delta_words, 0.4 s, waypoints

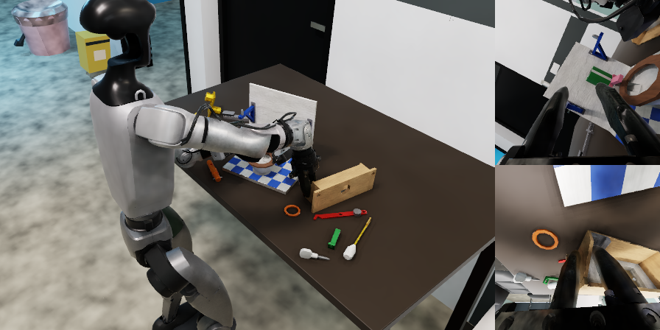R 165 748 888, 22 96 -15, 54 0 84, 16. L -11 658 1028, 91 -27 32, 37 87 -32, 40. Camera 783, 0 60 80, 100 0 0

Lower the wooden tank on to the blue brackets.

R right 2 up 1 tipright 1 close 16 L right 0 tipaway 0 open 1
